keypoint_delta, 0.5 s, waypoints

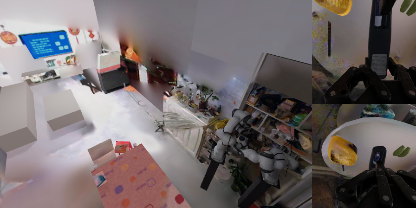R 1202 1764 1343, 34 85 41, -77 1 64, 0. L 1263 1793 1424, -2 100 2, -78 -3 62, 42. Camera 1805, 0 61 79, 100 0 0

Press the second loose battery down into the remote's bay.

R500526500503500497497500503 L499506499531500475468498525
